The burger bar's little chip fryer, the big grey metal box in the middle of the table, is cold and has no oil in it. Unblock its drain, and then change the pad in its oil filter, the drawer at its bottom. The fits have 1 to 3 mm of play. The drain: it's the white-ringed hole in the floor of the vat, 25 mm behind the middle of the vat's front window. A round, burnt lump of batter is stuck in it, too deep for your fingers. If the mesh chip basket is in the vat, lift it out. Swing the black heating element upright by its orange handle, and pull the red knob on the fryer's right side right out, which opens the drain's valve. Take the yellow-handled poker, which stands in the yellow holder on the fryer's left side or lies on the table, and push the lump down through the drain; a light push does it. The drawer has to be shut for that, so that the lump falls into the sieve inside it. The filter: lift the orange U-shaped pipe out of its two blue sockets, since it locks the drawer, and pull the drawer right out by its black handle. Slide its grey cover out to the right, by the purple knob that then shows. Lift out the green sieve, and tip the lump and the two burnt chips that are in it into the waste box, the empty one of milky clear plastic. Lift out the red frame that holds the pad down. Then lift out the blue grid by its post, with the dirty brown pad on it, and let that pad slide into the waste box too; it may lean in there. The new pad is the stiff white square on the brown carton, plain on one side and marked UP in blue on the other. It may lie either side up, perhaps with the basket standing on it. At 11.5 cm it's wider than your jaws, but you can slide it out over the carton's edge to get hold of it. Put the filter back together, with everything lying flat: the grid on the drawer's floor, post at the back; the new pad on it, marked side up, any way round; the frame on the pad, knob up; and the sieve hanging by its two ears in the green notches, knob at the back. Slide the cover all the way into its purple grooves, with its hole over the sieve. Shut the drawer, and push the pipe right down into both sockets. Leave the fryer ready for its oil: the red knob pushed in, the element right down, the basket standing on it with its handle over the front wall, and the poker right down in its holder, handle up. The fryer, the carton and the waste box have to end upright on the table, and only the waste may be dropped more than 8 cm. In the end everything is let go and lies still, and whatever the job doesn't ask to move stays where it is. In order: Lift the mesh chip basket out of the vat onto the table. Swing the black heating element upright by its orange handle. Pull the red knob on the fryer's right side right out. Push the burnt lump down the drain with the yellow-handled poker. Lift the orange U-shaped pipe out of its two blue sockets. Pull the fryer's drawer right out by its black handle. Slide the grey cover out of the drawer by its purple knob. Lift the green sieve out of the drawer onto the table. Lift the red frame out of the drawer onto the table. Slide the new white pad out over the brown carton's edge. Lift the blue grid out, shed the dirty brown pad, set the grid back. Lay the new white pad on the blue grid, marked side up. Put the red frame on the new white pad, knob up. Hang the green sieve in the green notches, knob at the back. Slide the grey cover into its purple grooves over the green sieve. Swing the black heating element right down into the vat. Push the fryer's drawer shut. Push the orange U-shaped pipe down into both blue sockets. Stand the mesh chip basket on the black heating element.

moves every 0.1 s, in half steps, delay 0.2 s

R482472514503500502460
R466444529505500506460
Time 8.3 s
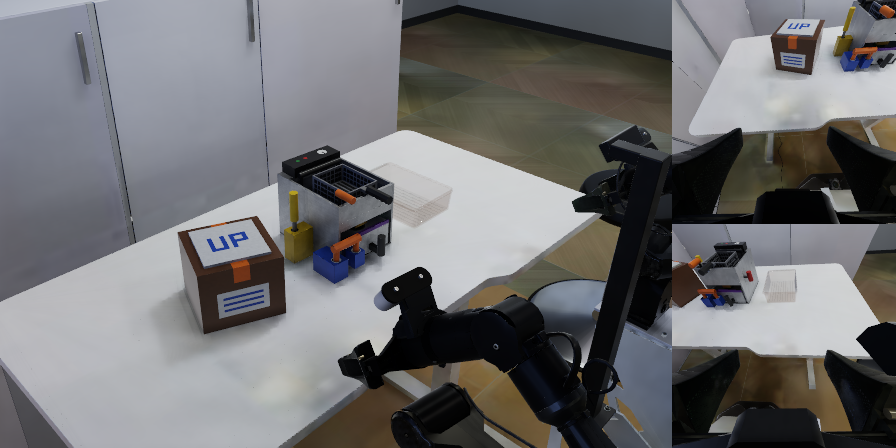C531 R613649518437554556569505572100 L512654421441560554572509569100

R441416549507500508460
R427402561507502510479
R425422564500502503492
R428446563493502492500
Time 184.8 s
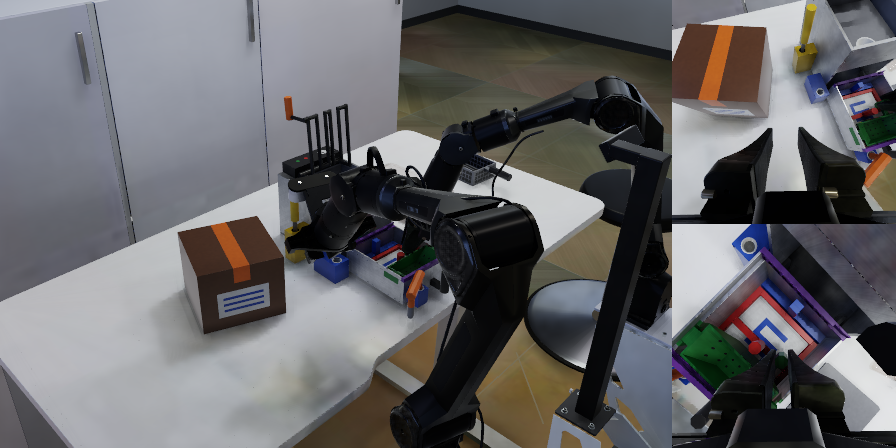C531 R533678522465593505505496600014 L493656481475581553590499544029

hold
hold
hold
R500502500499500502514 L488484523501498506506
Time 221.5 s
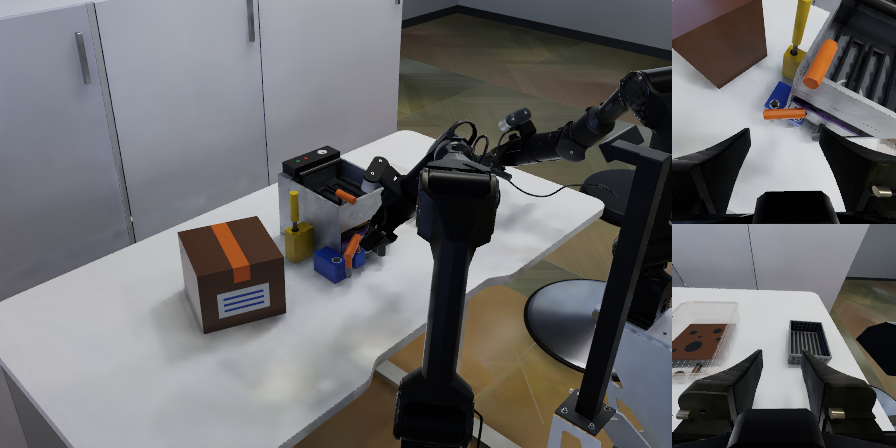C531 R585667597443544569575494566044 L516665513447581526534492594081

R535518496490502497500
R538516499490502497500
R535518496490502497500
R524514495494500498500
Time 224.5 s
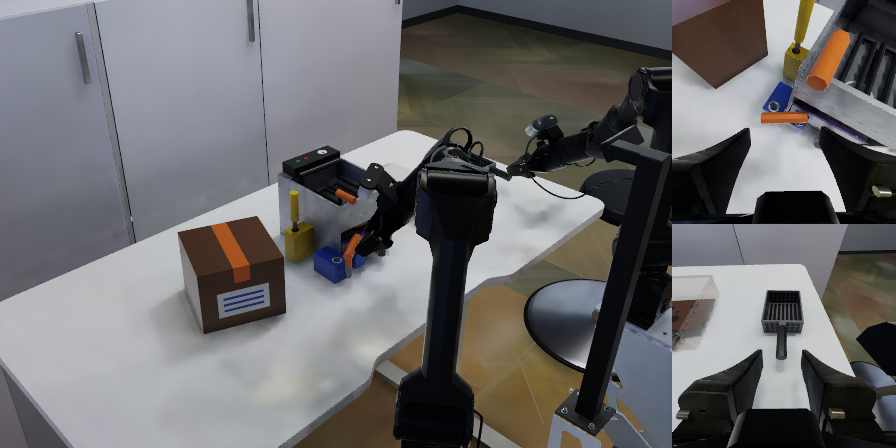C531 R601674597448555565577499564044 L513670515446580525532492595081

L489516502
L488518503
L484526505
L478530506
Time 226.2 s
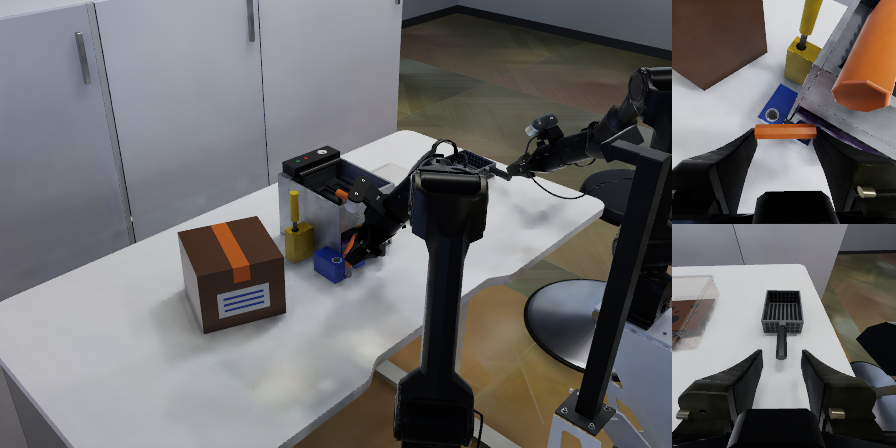C531 R601674597448555565577499564044 L508676516445580524530492595066

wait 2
L500484500
L500466500
L498452499
L500438500
L502440497
L505446496
L505458496
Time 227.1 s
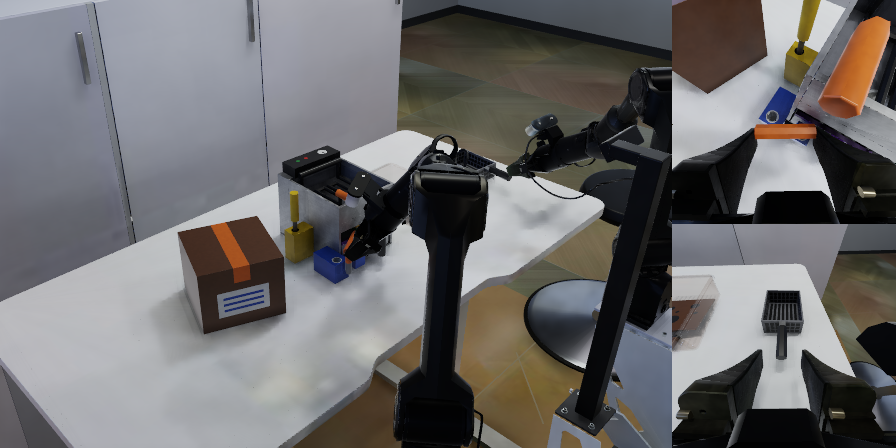C531 R601674597448555565577499564044 L508674517445580523531494595066

L505468496
L503472500502514501490
L500472503499530502490
L498474506499542502490
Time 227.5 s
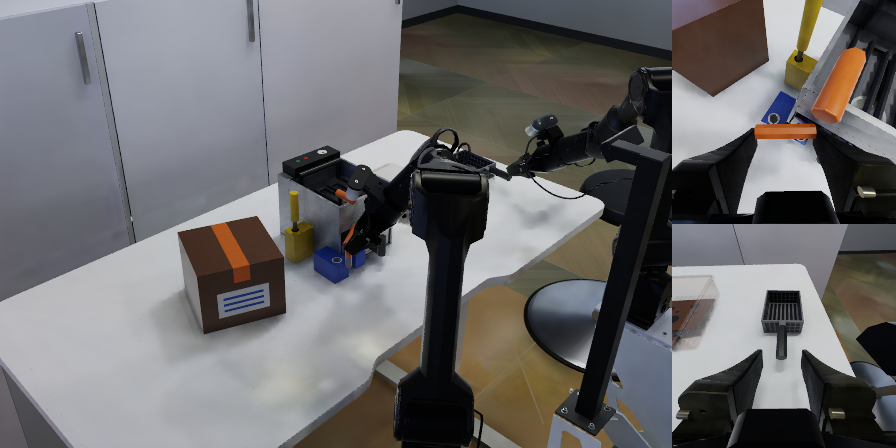C531 R601674597448555565577499564044 L508671516445580523531494595066

L494476508498548503490
L497476510498550503490
L499476512499550504490
L500478510500548503490
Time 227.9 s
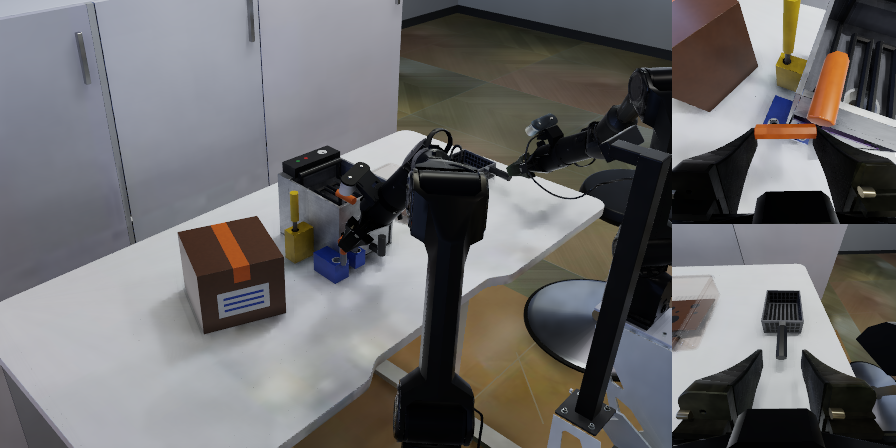C531 R601674597448555565577499564044 L507670516450580532550497587066

L500478510500546503490
L501484508502534501490
L504490508503522500490
L505494506503512500490
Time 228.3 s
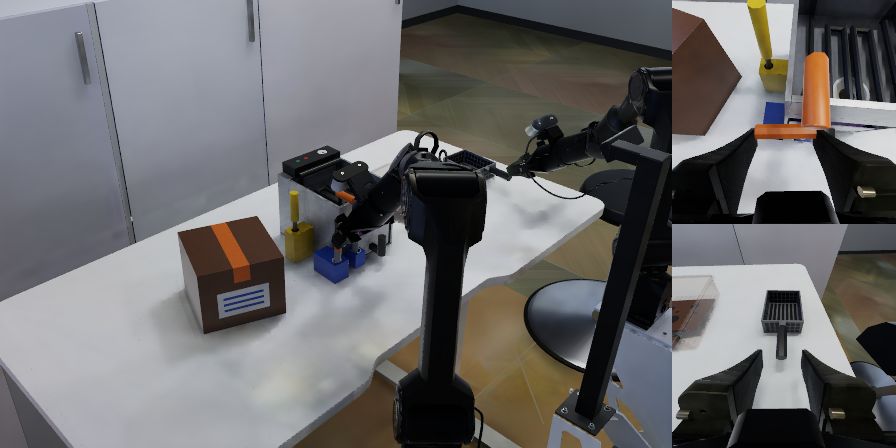C531 R601674597448555565577499564044 L506670517458581541570500572066

L505494504503506500490
L504490501
L504488501
L502488501
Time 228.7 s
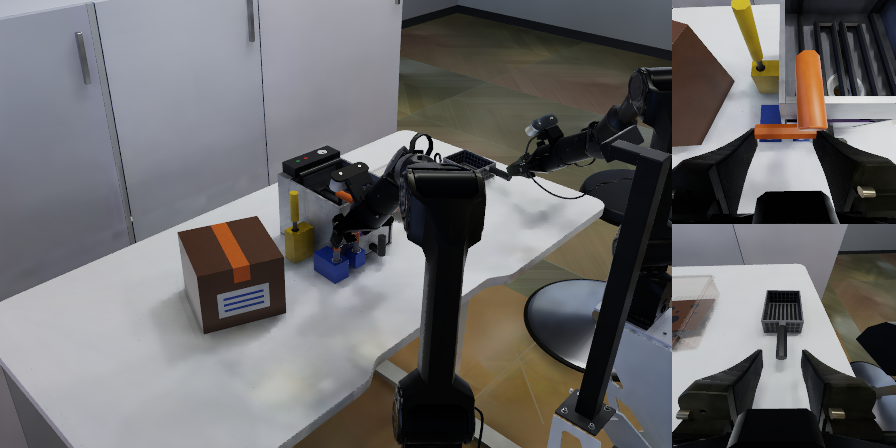C531 R601674597448555565577499564044 L506670517461581544574500567066

L502488501
L503488500
L502488501
L502488501
L502490501
L502492501
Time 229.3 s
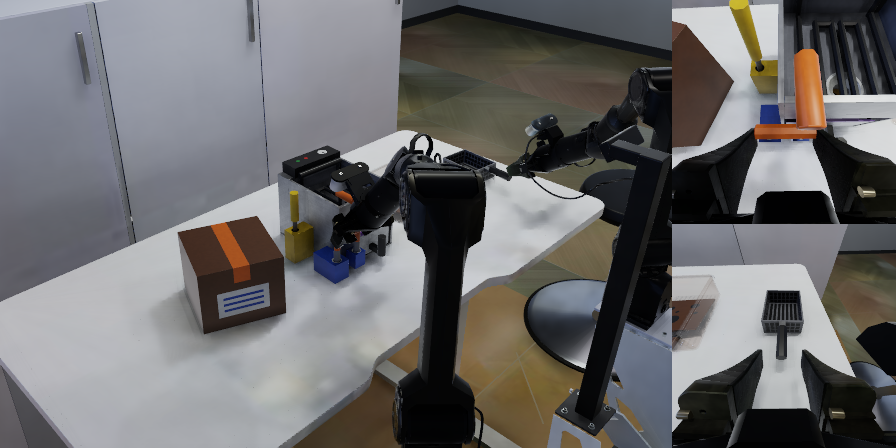C531 R601674597448555565577499564044 L506670517461581544575500566066

L500494500
L500496500
hold
hold
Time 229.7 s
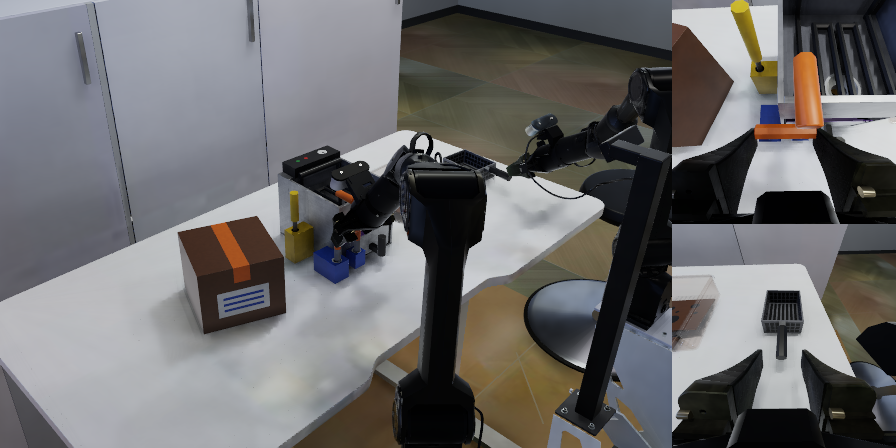C531 R601674597447555565577499564044 L506669517461581545575499566066

hold
L500496500501500498490
L500496500
hold
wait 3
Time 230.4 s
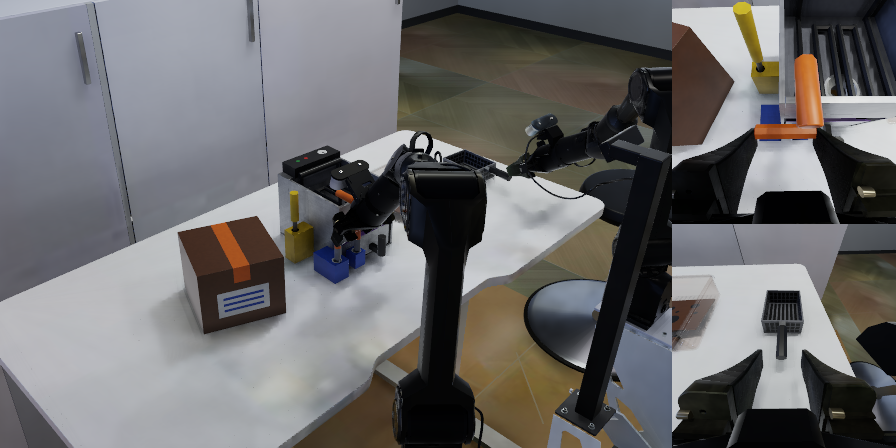C531 R601674597447555565577499564044 L506669517462581545575499566065

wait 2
L500502500
L500504500
L500508500
L500510500
L502512501
L501514498
L501518498
L500520497
L500522497
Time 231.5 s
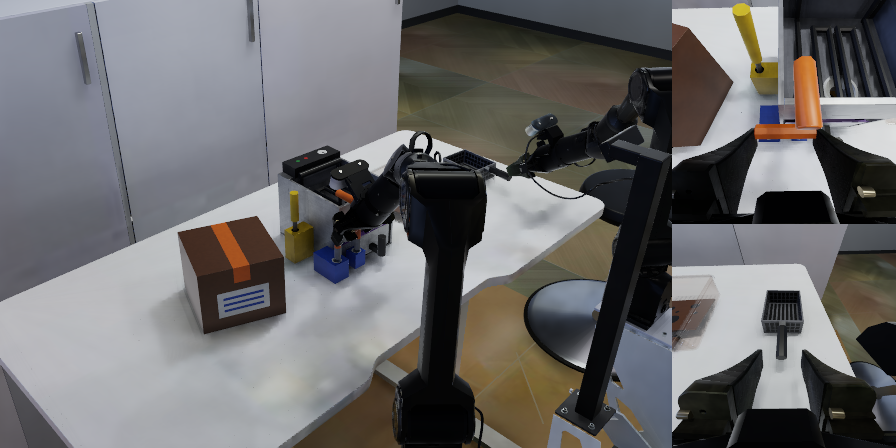C531 R601674597447555565577499564044 L506669518462580546575498566065

L501522498
L500520497
L500518497
L501520498
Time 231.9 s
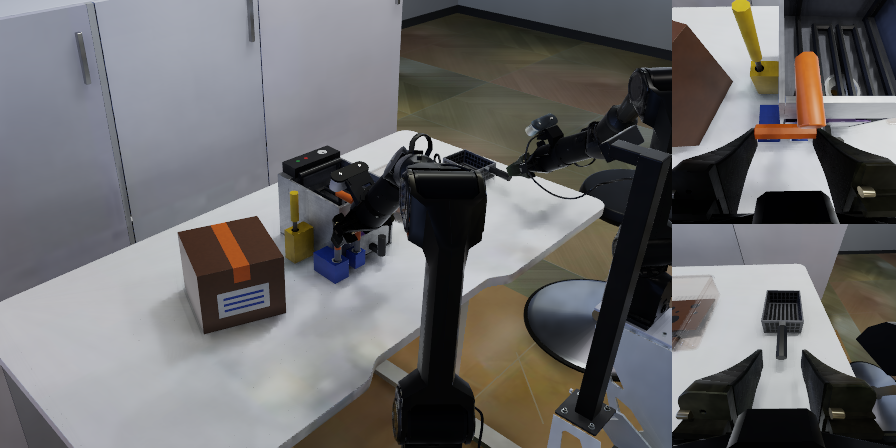C531 R601674597447555565577499564044 L506670518462580546575497566065

L501518498
L501524498
L500528500
L502524501
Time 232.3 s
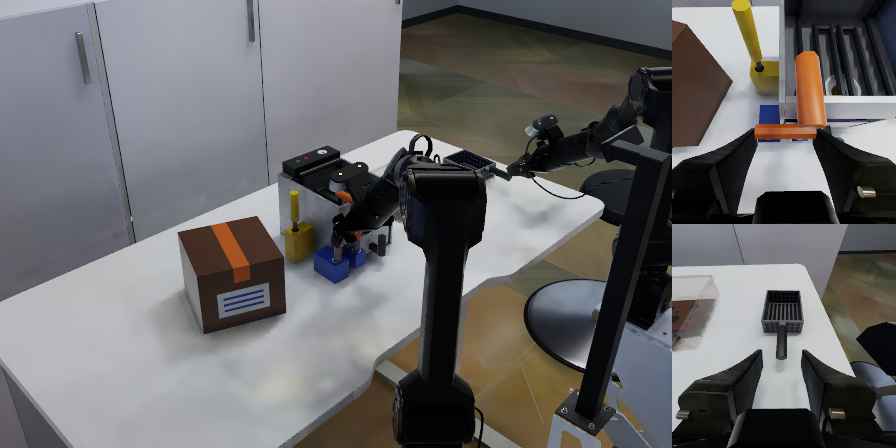C531 R601674597447555565577499564044 L506670518462580546575497566065

L502524501
L502524501
L502520501
L502520501
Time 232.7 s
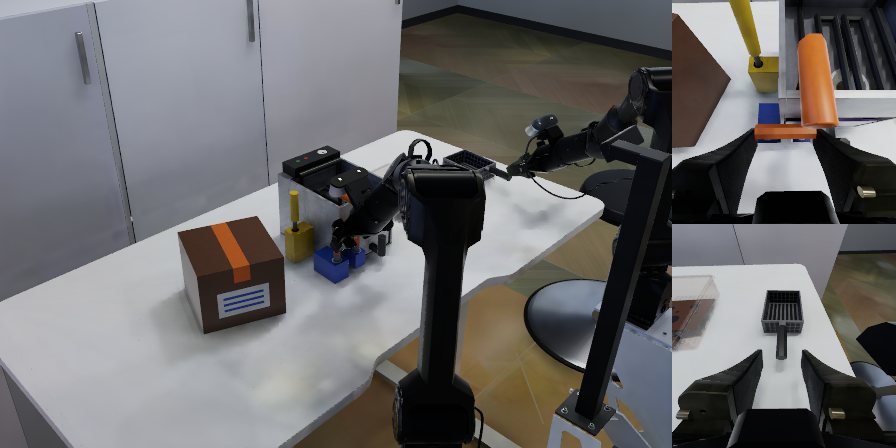C531 R601674597447555565577499564044 L506673518462580546575498566065

L502522501
L502520501
L500522503
L500524503
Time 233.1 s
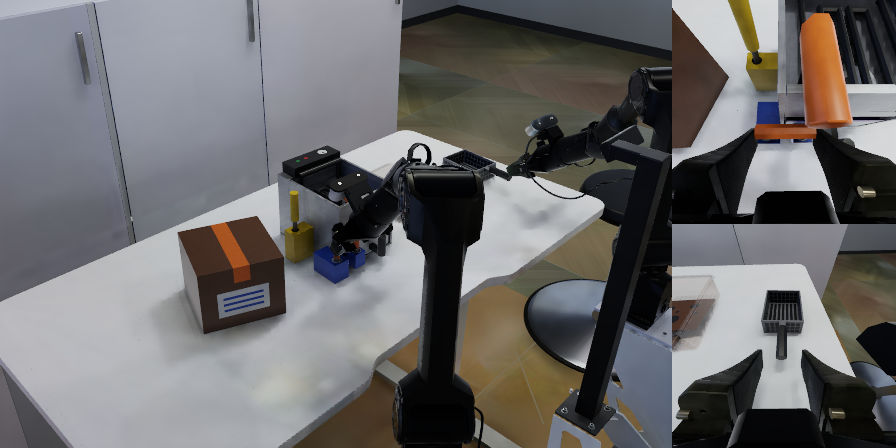C531 R601674597447555565577499564044 L506675518462580546575498566065

L500520503
L500514503
L500514503
L500514503
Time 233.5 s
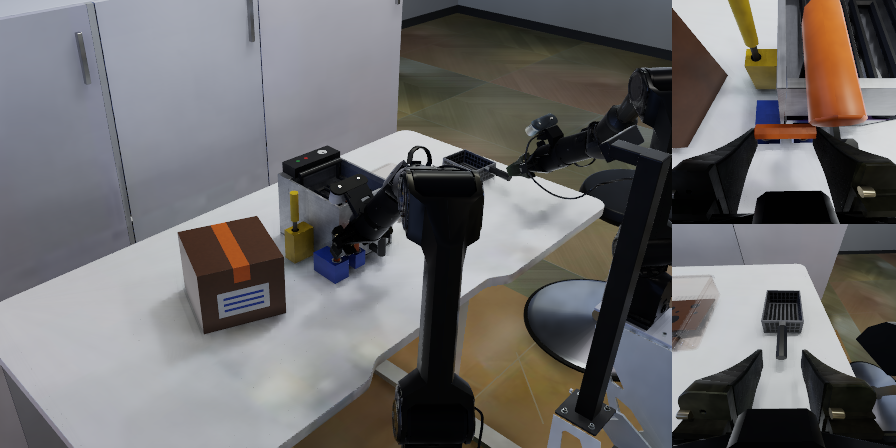C531 R601674597447555565577499564044 L506676518461580546575498567065

L500516503
L500514503
L500514503
L500514503
R488514516 L499510502500496497490
R474526531 L498506499500492497490
R463536542 L500506500500492497490
R459540549500502500500 L499506502498494499490
R468536543 L499506502
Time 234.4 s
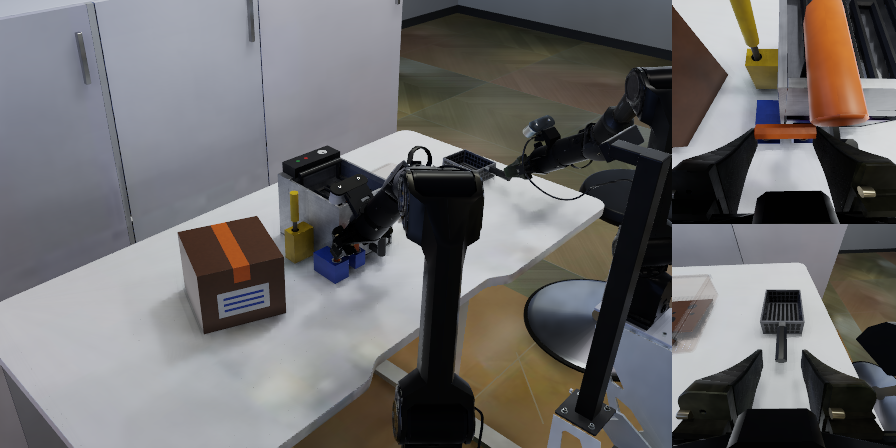C531 R599676599447555565577500564044 L506676518461580545574498567065

R474532538 L499506502
R486520525 L499506502
R492512514 L497506500
R497506508 L499506502500496500517
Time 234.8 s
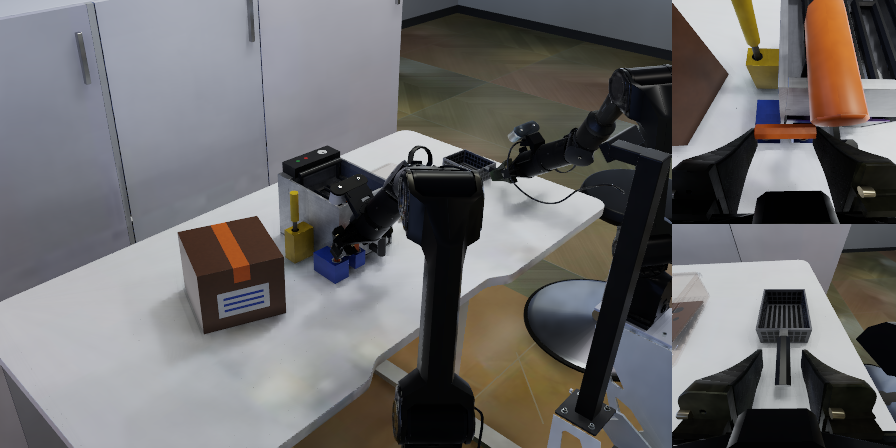C531 R594681605447555565578500563044 L506676518461580545573498568065

R498504506 L499506502501496498517
R498504506 L500506500498496499512
R498506506
R499506504 L500494500
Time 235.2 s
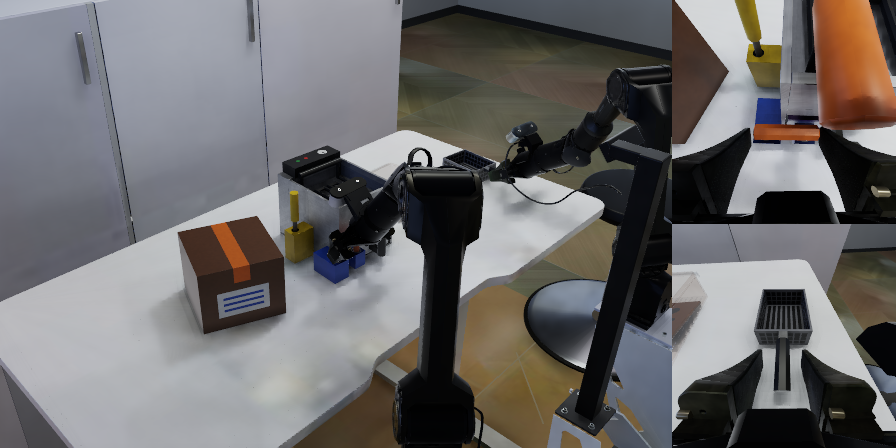C531 R593682606447555565578500563044 L506678518460581544572498569080

R499504502 L500496497
R499500502
L512474484
L525448474
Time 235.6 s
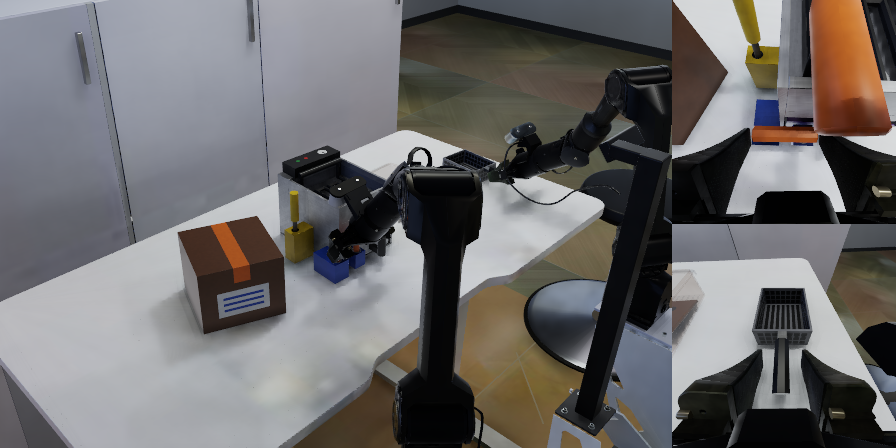C531 R593682606448555565578500563044 L506677519460580544572497570081

L521452476
R500500500500502500463 L504456461498506499500
R500500500500500500463 L483462445494510495500
R500500500500500500477 L477466440491512496500
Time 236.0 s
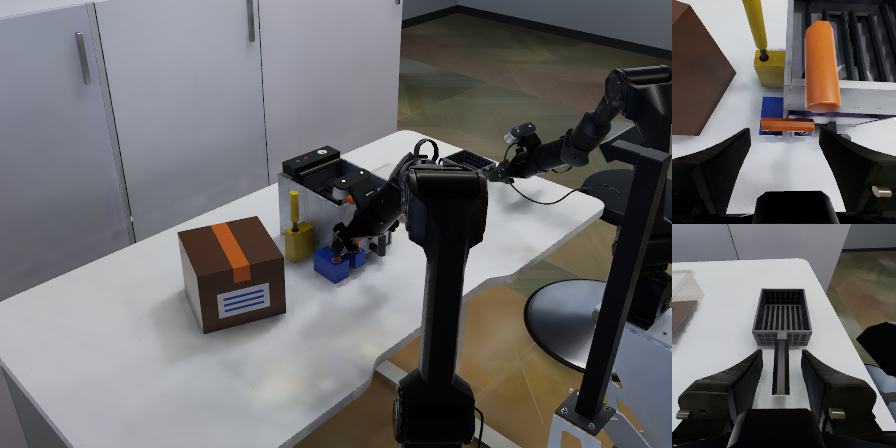C531 R593682606448555565578499563038 L508672515460581543572498570081

R501500498500500500493 L465472434491512496500
R501500498500500500493 L461478428492516497500
R501500498500500500493 L456482422492518497500
R500482497 L460478423497522498500
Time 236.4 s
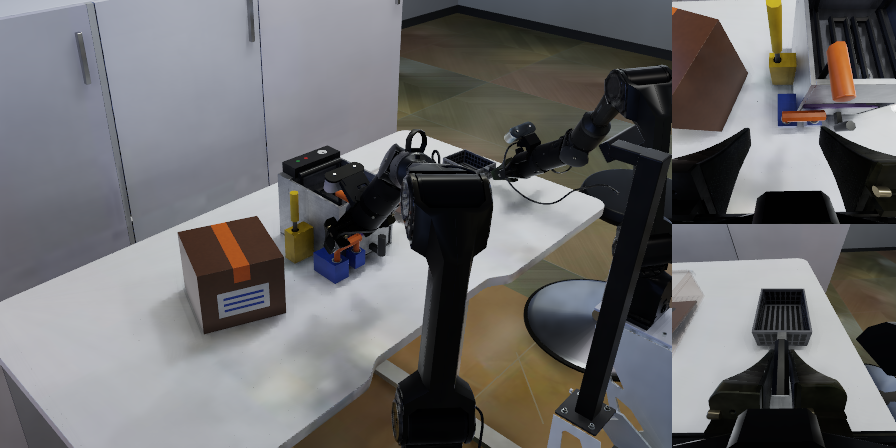C531 R593682606448555565578499563016 L504666506465583542576499565081

R500462497 L465472424501524498500
R500452497 L472474434506522499500
R480444480 L477474443509520502500
R460440463 L483476450509518504500
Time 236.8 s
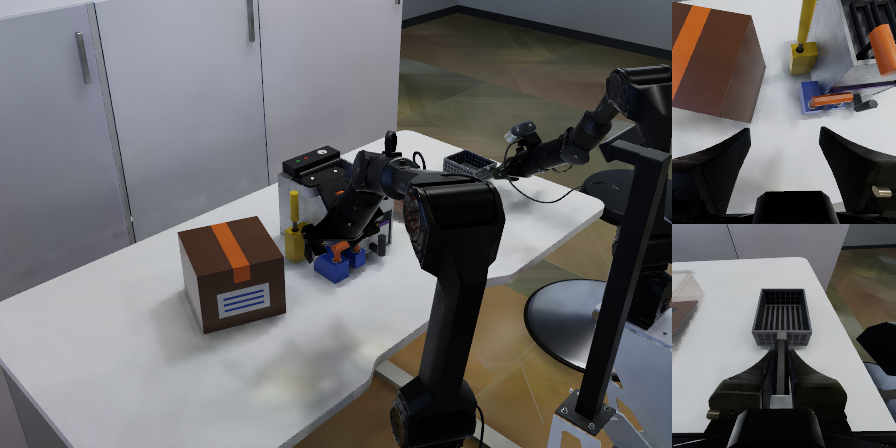C531 R593681606449557564578500562016 L497662493471586543582499557081

R454446455 L485478456509516504500
R448456446 L488482469509512504500
R447460443500500503490 L491484476509510504500
R447458441 L493486480509508504500
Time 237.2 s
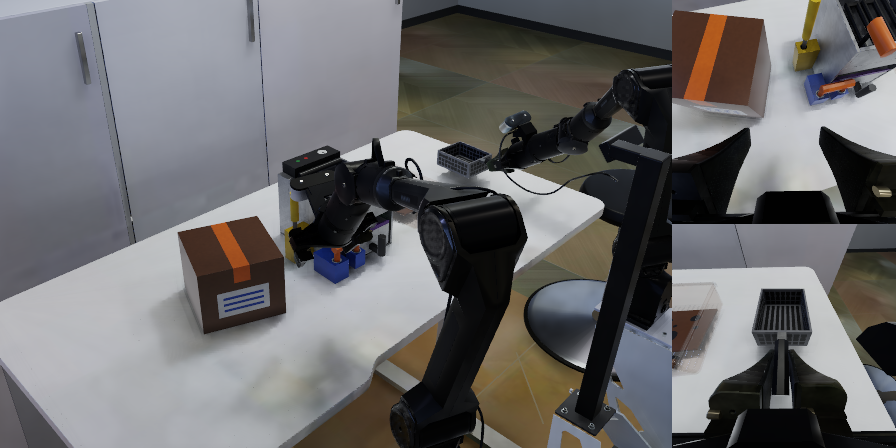C531 R588674600448556564577498564016 L494658485475584548588498548081

R463466460 L494490485506504505500
R462466457 L495494494505502504500
R459466452499502504490 L497496498
R449460442 L496498499
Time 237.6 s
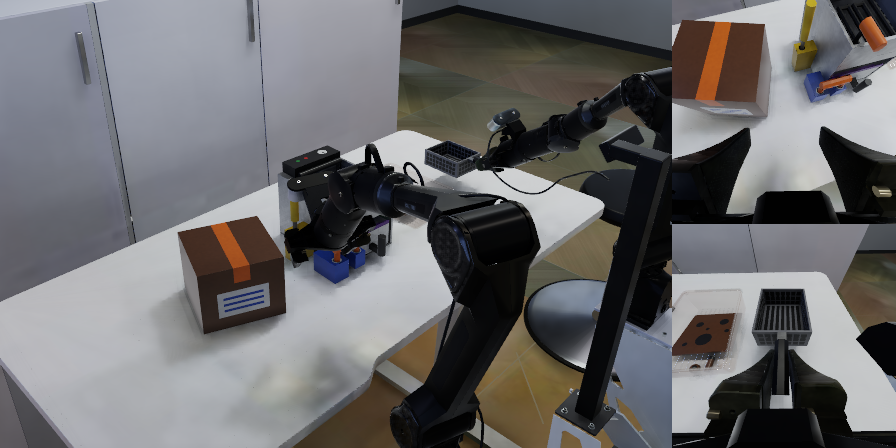C531 R580669592448557564577498564016 L493657481476583551590498544081

R461468458
R462468457
R460464453
R452458444
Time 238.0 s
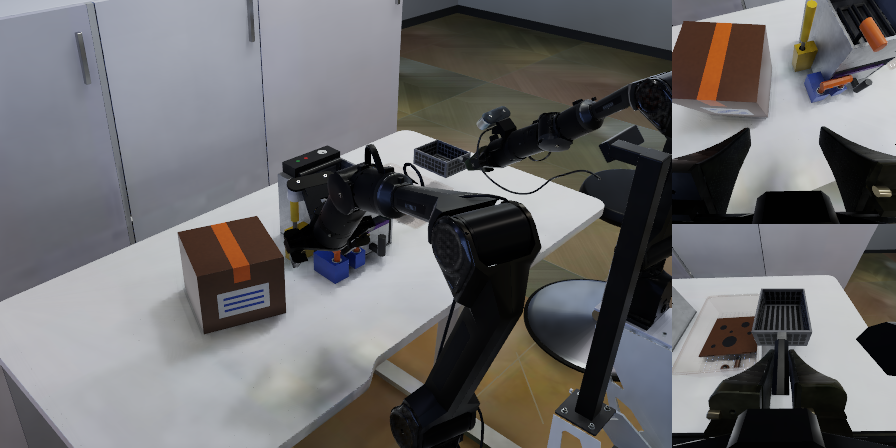C531 R572665584448557564577499564016 L493657481476582552590498544081

R444452441503498502490
R441450441505498504490
R441450441505500506490
R460458460506502505490
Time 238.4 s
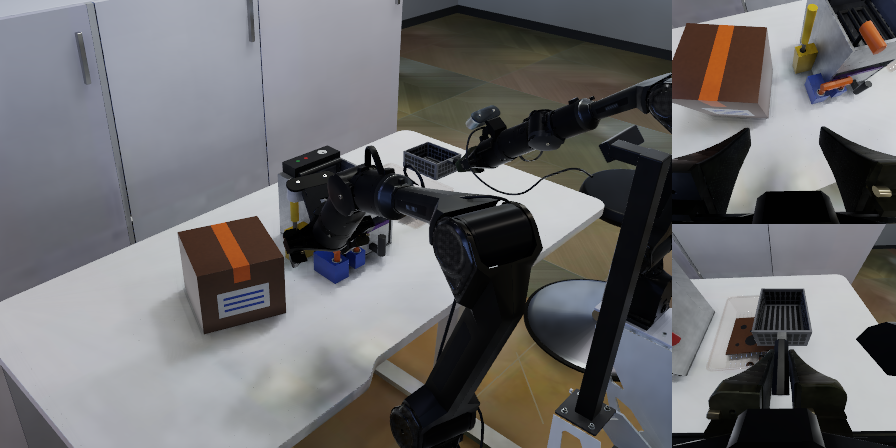C531 R565661575448559562576499565016 L493656481476581553590498544081

R459456462506502505490
R457452458
R448448446
R463458462
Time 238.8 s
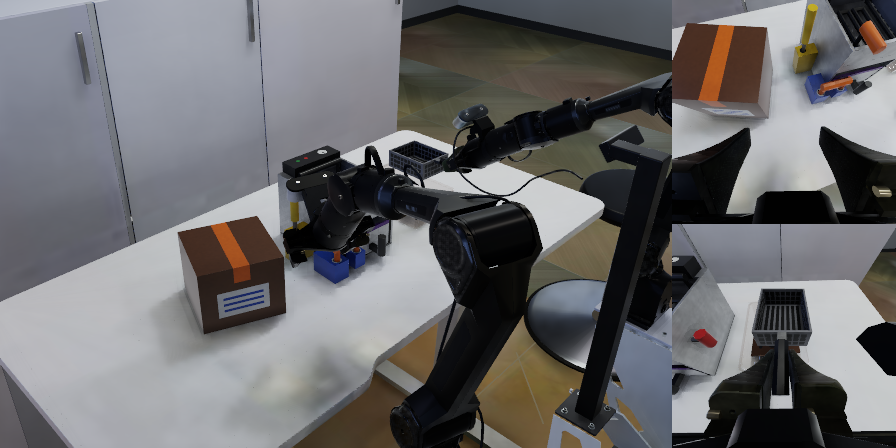C531 R556657567447558562576499565016 L493656481476581553590498544081

R464460461501502506490
R460462457
R449458447
R463468462
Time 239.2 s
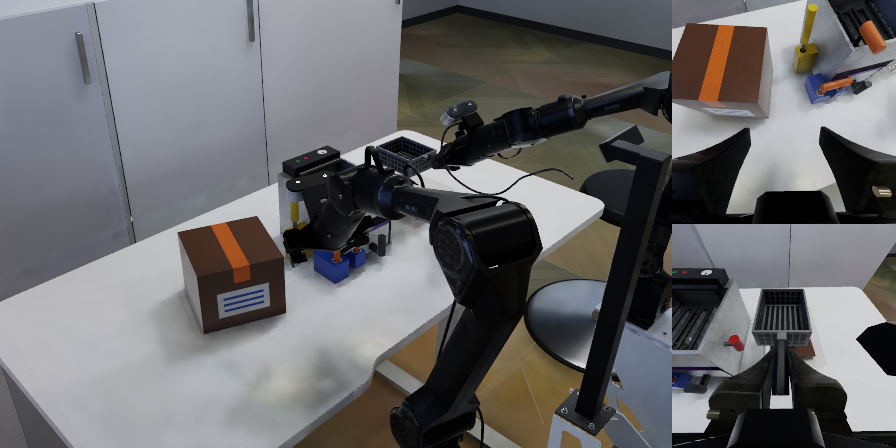C531 R549651559446556563575498566016 L493656481476581553590498544081

R463470462500500500490
R460468457
R449464447
R464472461
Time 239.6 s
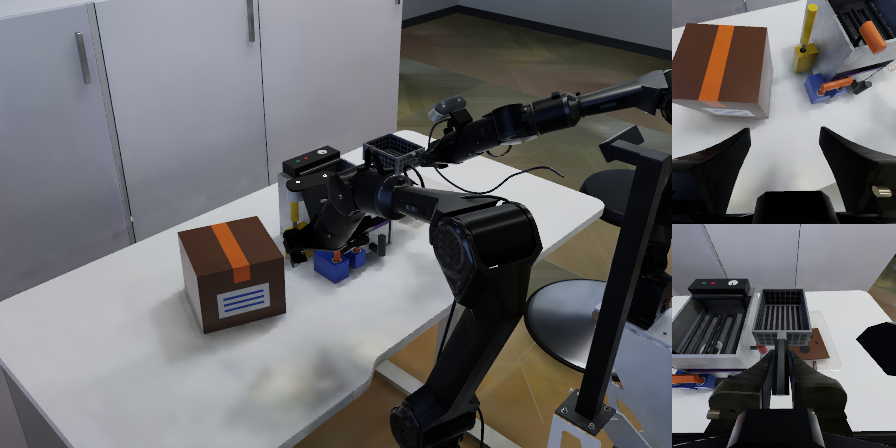C531 R542647551446556562575500566016 L493656481476581553590498544081

R463472460
R458470456
R447464448502500501490
R463472462
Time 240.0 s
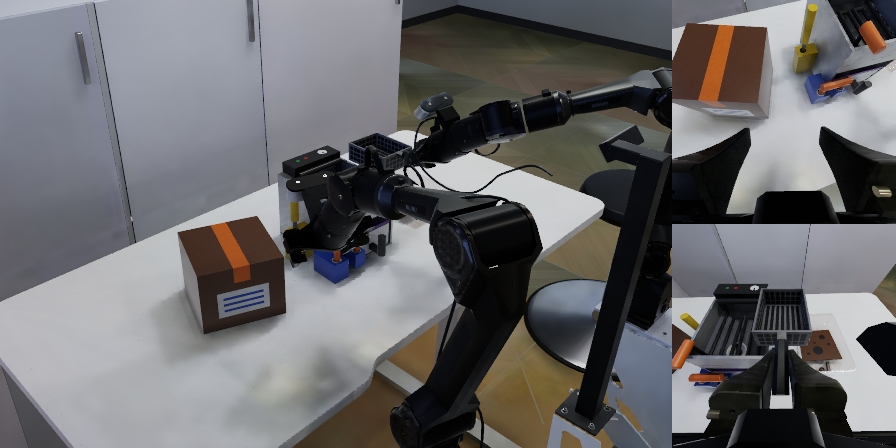C531 R534643544446556562575499566016 L493656481476581553590498544081

R460478463
R458484463
R456484462
R466488469
